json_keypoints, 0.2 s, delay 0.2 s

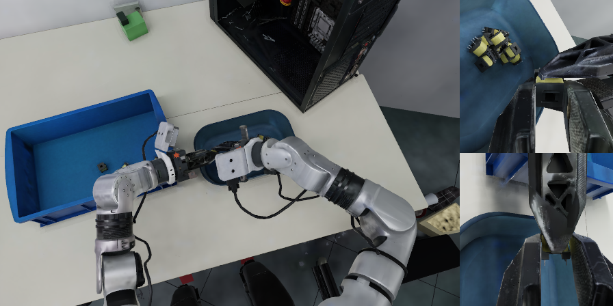R 363 -45 132, 43 68 -59, 83 -3 56, 14. L 364 -34 130, 18 -94 -30, -54 -35 77, 15. Camera 118 -9 761, 35 -9 -93, -25 -97 0
{"right": {"points": [311.6, -127.2, 202.8, 348.8, -44.8, 122.2, 376.5, -45.7, 141.1]}, "left": {"points": [341.7, 77.9, 165.9, 354.4, -40.5, 143.0, 373.0, -28.2, 116.3]}}

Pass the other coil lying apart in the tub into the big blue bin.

{"right": {"points": [310.1, -129.0, 205.3, 340.6, -46.4, 120.3, 380.4, -47.4, 147.1]}, "left": {"points": [340.8, 82.2, 166.4, 357.7, -33.6, 138.0, 368.4, -26.5, 122.7]}}
